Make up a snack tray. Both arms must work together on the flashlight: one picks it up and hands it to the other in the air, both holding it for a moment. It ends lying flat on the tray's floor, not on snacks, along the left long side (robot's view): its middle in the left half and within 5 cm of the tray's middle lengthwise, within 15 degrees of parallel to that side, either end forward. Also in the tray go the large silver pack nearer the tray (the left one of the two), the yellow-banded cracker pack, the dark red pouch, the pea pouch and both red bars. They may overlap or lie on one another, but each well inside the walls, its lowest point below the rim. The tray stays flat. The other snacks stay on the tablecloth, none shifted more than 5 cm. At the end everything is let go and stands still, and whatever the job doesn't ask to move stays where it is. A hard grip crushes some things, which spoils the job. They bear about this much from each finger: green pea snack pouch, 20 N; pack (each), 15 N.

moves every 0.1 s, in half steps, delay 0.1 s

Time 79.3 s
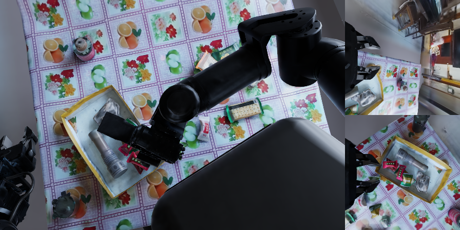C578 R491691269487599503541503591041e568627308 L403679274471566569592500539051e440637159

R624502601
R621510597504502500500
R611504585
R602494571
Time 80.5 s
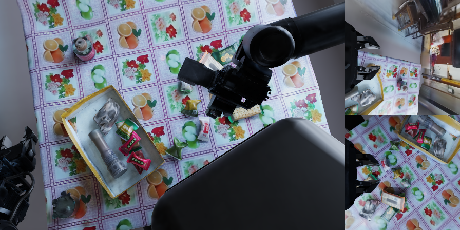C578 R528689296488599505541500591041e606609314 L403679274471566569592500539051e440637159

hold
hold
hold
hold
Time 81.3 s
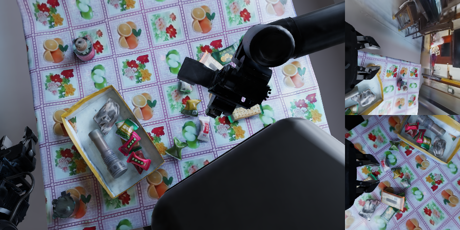C578 R528689296488599505541500591041e606609314 L403679274471566569592500539051e440637159

hold
hold
hold
hold
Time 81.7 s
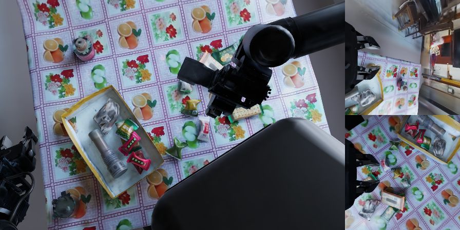C578 R528689296488599505541500591041e606609314 L403679274471566569592500539051e440637159

done
